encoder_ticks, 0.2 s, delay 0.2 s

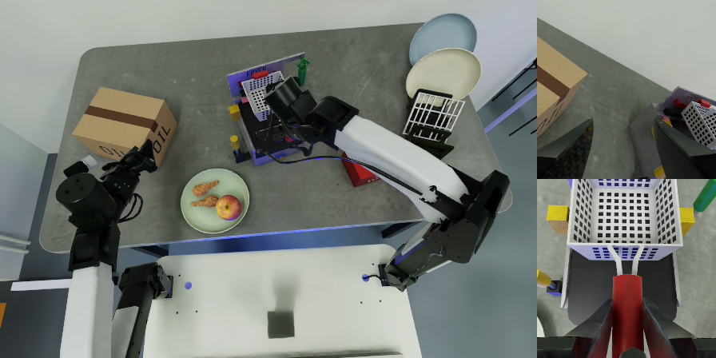R joints 46 97 90 -48 18 22, 351 -34 217, 59 16 -79, 29 -96 2, 22. L joints 7 34 29 -10 18 -31, 282 288 248, 95 -17 -26, 1 -83 56, 46. Camera -38 14 801, 38 -1 -92, -5 -100 -2
2567,3148,3071,1500,2254,2301,22,2129,2438,2383,1940,2247,1697,46

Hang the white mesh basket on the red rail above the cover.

2567,3150,3071,1494,2247,2301,0,2271,2450,2417,1906,2411,1637,47
